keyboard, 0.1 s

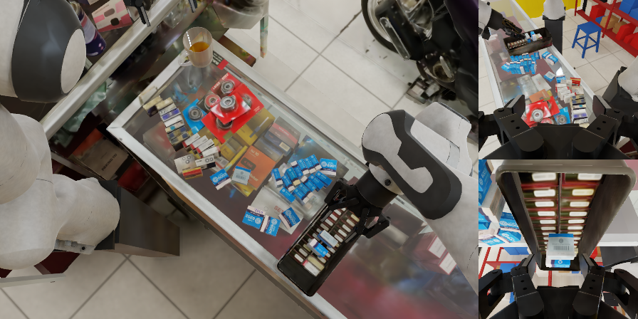R 218 864 90, -49 69 -53, 75 1 -67, 57. L -134 655 475, 27 63 -73, -94 0 -35, 85. Camera 968, 0 96 27, 100 0 0

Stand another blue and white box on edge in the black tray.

R> a8 r2 w2 i1 e2 l3 z9
